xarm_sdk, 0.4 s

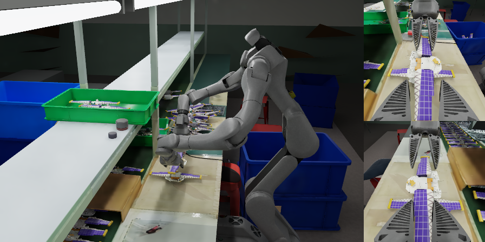R 397 -54 136, -1 70 -72, 100 1 0, 47. L 396 96 140, -1 -73 -68, -100 0 2, 77. Camera 104 1778 1013, 14 -93 -34, -99 -15 0
right.set_servo_cartesian([396.6, -53.8, 136.2, -179.6, -44.3, 90.3])
right.set_gripper_position(334)
left.set_servo_cartesian([395.8, 95.8, 139.9, 178.6, -47.2, -88.8])
left.set_gripper_position(546)

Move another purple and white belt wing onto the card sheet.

right.set_servo_cartesian([397.6, -52.9, 138.7, -179.9, -44.7, 90.4])
right.set_gripper_position(14)
left.set_servo_cartesian([397.9, 93.4, 133.6, 179.0, -47.2, -88.7])
left.set_gripper_position(560)
